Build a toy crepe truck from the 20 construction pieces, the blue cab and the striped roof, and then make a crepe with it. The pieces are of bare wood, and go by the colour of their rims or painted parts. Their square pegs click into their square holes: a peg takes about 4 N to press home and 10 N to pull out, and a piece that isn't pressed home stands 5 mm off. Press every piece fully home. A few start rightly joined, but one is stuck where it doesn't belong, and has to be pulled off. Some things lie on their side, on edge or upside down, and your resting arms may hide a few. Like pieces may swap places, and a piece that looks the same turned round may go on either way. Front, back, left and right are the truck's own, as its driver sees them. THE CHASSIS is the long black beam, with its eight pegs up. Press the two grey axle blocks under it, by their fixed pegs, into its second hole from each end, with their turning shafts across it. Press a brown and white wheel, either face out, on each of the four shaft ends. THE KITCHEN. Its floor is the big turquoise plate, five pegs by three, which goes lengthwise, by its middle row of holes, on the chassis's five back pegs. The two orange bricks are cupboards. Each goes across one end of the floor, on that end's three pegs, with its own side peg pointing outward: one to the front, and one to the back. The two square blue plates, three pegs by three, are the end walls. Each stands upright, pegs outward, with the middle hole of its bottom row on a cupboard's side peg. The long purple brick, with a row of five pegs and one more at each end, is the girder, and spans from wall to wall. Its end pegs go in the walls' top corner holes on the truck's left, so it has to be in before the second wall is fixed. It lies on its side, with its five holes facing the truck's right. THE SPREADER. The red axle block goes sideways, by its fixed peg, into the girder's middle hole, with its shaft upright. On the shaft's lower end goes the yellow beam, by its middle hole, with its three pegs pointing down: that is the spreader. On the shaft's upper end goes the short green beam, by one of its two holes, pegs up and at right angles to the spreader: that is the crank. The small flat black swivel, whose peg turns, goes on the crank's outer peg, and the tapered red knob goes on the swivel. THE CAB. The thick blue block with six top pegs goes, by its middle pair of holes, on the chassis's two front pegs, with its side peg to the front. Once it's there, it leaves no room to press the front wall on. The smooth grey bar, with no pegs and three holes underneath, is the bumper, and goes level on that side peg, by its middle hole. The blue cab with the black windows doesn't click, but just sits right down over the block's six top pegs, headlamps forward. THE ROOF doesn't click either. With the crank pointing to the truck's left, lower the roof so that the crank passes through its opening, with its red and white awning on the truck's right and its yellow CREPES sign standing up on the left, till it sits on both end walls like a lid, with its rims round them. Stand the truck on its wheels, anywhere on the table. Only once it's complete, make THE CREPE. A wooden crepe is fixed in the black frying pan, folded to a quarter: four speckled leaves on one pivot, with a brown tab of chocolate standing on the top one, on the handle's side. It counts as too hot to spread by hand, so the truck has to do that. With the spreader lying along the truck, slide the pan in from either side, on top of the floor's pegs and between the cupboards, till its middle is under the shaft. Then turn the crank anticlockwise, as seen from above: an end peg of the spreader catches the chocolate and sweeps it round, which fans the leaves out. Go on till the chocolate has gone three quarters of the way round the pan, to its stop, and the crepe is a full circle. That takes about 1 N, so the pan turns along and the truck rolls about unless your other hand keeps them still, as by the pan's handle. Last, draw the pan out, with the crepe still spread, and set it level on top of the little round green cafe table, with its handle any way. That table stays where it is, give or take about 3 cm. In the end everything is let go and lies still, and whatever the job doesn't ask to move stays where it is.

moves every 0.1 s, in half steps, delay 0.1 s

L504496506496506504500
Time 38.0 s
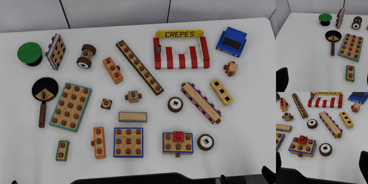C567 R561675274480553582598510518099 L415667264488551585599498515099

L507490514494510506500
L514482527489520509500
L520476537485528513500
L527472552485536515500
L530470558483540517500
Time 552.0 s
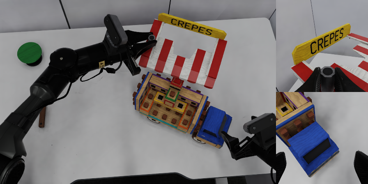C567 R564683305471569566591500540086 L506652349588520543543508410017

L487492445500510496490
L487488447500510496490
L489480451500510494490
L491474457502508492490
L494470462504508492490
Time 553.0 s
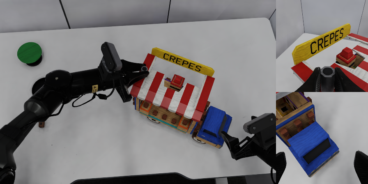C567 R564683305471569566591500540086 L502666337588531535538497408017

L499452478509506491490
L499452478509506491490
L499452478509506491490
L501448484511506491490
L501444488513504489490
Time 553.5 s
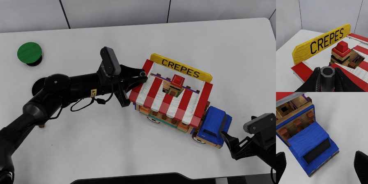C567 R564683305471569566591500540086 L501669334588533534537495407017

L503440490513504489490
L502440492513504489490
L502438492513504489490
L502438492513504489490
L502448494511504491490
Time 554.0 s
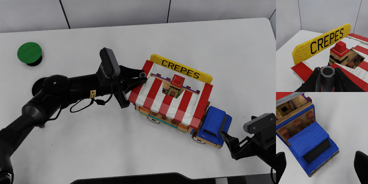C567 R564683305471569566591500540086 L501665333589530534536497407017

L502464498508502493490
L502482500
L500494502
hold
hold
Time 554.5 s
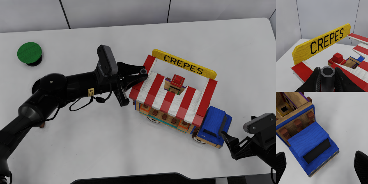C567 R564683305471569566591500540086 L501661333590526534536499407017

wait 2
L500498500500502500490
L502494500
L502506500
L500522500
L500538500
L500550500
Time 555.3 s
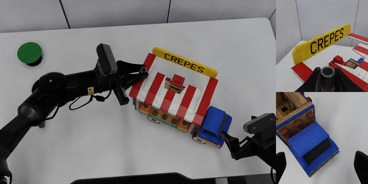C567 R564683305471569566591500540086 L502661333591525534535500406017

L500560500
L500560502
L502558500
L502552500
L500544498
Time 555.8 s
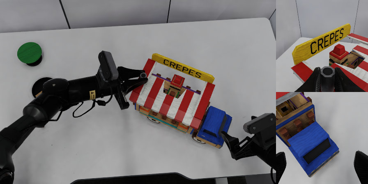C567 R564683305471569566591500540086 L502670333591525534535500406017

L500538498
L500534498
L500534498
L500532496
L500532496
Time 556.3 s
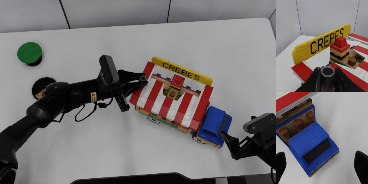C567 R564683305471569566591500540086 L502674333591525534535500406017

L500532496
L500528496
L500524496
L500520496
L500518496
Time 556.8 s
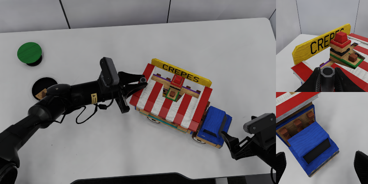C567 R564683305471569566591500540086 L502675333591525534535500406017

L500518496
L500516496
L500514496
L500508498
hold
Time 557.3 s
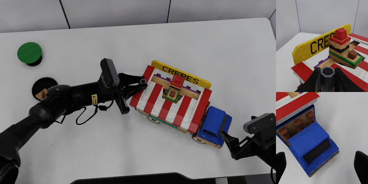C567 R564683305471569566591500540086 L502677333591526533535499406017

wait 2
L500504498
L500508500
L500508498
L502506500500502498490
L502506500
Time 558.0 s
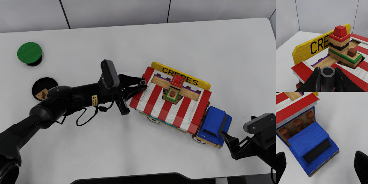C567 R564683305471569566591500540086 L502679333591526533534498406017

L500506500
L500506502
L500508502
L500508502
L500508500
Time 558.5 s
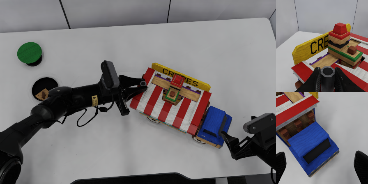C567 R564683305471569566591500540086 L502681333591525532534498406017

L500506500
L500504500
hold
hold
hold
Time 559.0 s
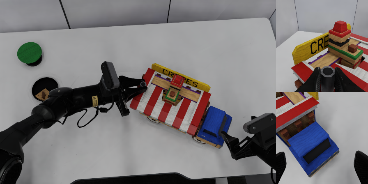C567 R564683305471569566591500540086 L502681333591525532534498406018

hold
L500502500500498500514
L500502500500500500514
L500502500500500502511
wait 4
L486500495
L475496490
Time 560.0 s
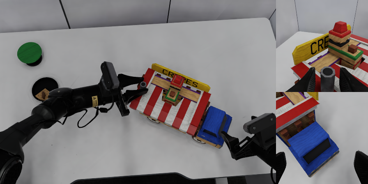C567 R564683305471569566591500540086 L502681333591525532534498406029

L476496493
L475490490
L477486489
L479486487
L481486487
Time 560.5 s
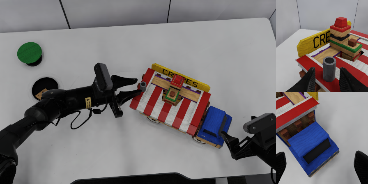C567 R564683305471569566591500540086 L496681332591526533535499406029

L483488489
L483490489
L483490489
L487490489
L493490492
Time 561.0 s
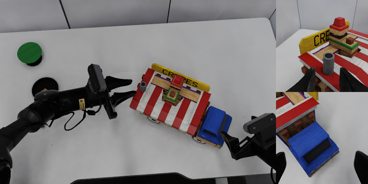C567 R564683305471569566591500540086 L493680330591526533535499406029

L496492494
L498492494
L498492494
L498494496
L500494496
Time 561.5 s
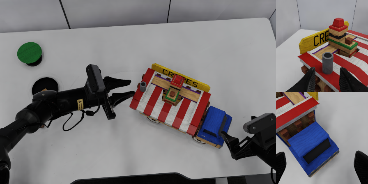C567 R564683305471569566591500540086 L493679330591526533534499406029

hold
hold
hold
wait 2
L492506504498494496500
L486510505496488494500
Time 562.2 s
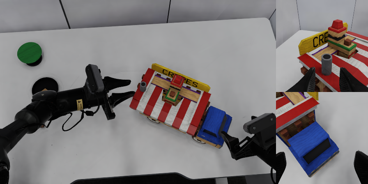C567 R564683305471569566591500540086 L492680329591525533535497406029

L469514512495480490500
L459516519493472488500
L445522523491464485500
L436528524491458487500
L428534524491454489500
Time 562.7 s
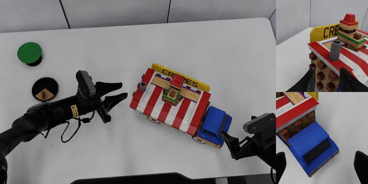C567 R564683305471569566591500540086 L484685331585523547551488415029

L422536523491454491500
L419538517492454496500
L417538513492456498500
L439526510496468500500
L439526506496470502500
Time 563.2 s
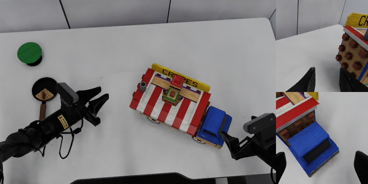C567 R564683305471569566591500540086 L468694333567526569574479436029

L434530502494468504500
L442528500494472504500
L436532498494470506500
L428536494494468508500
L434532492494470508500
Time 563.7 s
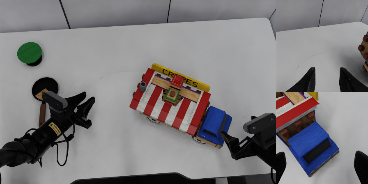C567 R564683305471569566591500540086 L458700331553532578585479451029

L433534488493470510500
L429534484491470509500
L433532484493472510500
L431532480491472511500
L429534474491470513500
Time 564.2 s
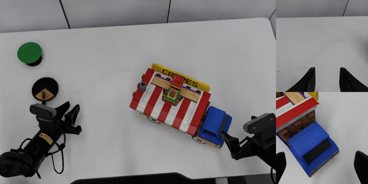C567 R564683305471569566591500540086 L445707327535540585593481470029

L433532474491474513500
L432532470489474513500
L430532466489474515500
L432530464489474515500
L436528462489476513500
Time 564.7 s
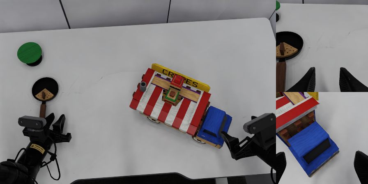C567 R564683305471569566591500540086 L431714319515550585599489490029

L444524464491478513500
L452520469491482511500
L457516475493484512500
L465514480493488510500
L475510484496492508500
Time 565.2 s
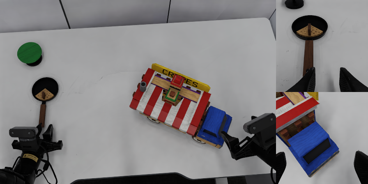C567 R564683305471569566591500540086 L424718314503555583600495500029

L479510491496494506500
L480512497496494506500
L482514499496494506500
L482518499496494506500
L482520501496494506500
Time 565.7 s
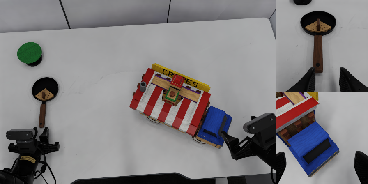C567 R564683305471569566591500540086 L421719313499557582600497504029

L482518501496494504500
L488512503498496504500
L492508504
L494506504
L494506504
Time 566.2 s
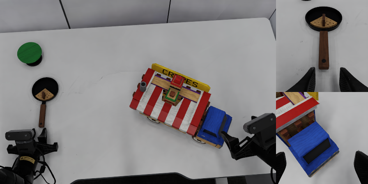C567 R564683305471569566591500540087 L419721312497558582600498506029

L494504504
L494504504
L496504504
L498504502
hold
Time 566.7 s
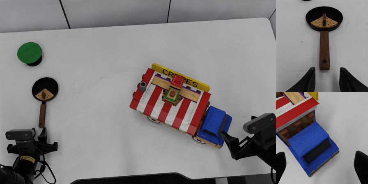C567 R564683305471569566591500540087 L419722313496558581600499506029

hold
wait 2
L498506508
L495514516
L497516524
L502516526
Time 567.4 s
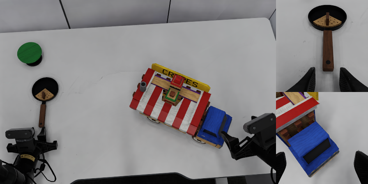C567 R564683305471569566591500540087 L417723315494558581600499508029

L505514522
L507508512
L507506510
L505508512
L505510514
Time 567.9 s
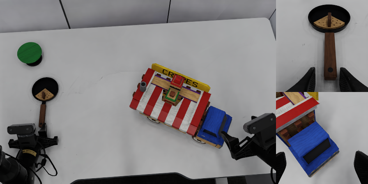C567 R564683305471569566591500540087 L417726318494558581600499508029

L505510514
L507508512
L505504508
L506502504
L506500500
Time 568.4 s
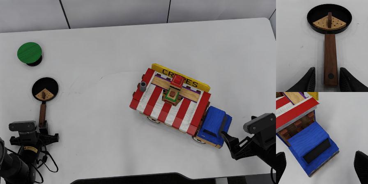C567 R564683305471569566591500540087 L417727321494558581600499508029

L508502500
L508502498500504500471
L506500498500504500471
L506500500502504500483
L504500500500502500484
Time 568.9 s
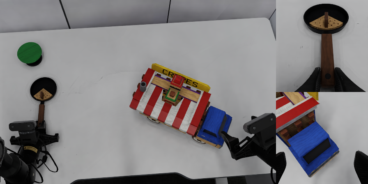C567 R564683305471569566591500540087 L417727321494558581600499507017

L502498500500502500484
L502498498
hold
hold
hold
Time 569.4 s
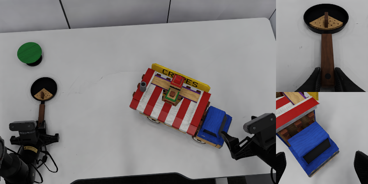C567 R564683305471569566592500540087 L417727321495558581600499507017

R498498500496500502500 L500482498
R494496502490498501500 L500466500
R490490503482498503493 L517452491500502500490
R490484505476500501493 L531446482500504500490
R492482507476502501487 L550458467500508500490
R492482507476504499490 L559472460500508500490
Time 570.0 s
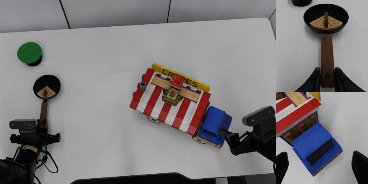C567 R562681307469576557592507540073 L425718317500558581600500500017

R494484508478506497495 L561482458500506500490
R493482512480508495489 L561484458500506500490
R495480516482510495489 L561484456502506498490
R497480516484510493495 L552486461502506498490
R495476520488512493492 L552486461502506498490
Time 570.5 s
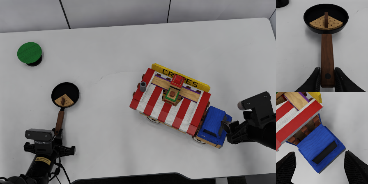C567 R561678309473583549593510535061 L438716309507559581600500491017

R493474524489514491492 L556482461502506500490
R495476522493514492500 L548484465502504500490
R494474526495516492500 L550488463500504500490
R490470527496516492500 L556486463500504498490
R490468529498516494500 L558484468500504496490
